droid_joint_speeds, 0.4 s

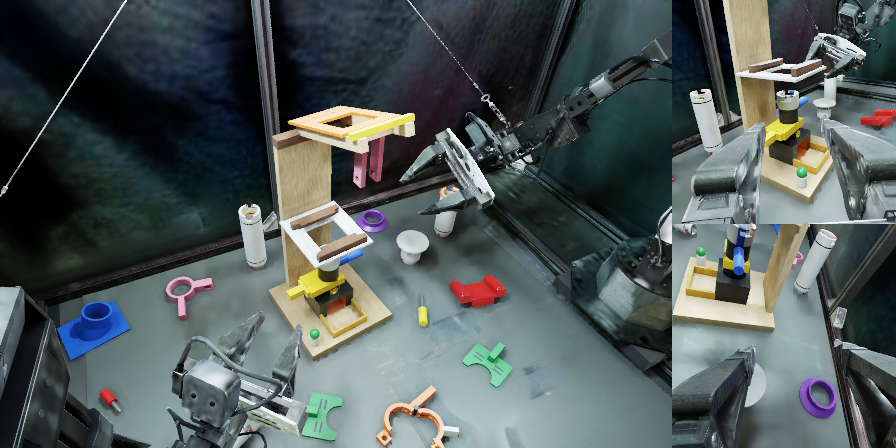R joints -79 8 46 -87 -66 16, 285 -206 132, 7 95 -31, 93 4 35, 60. L joints -10 22 60 -53 -96 7, 111 108 150, 67 -72 17, -73 -68 0, 45. Camera -225 189 633, 67 -32 -67, -42 -91 1

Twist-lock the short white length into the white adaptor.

[-0.38, 0.10, -0.04, -0.29, -0.33, 0.13, 0.11, 0.00, 0.00, 0.00, 0.00, 0.00, 0.00, 0.35]
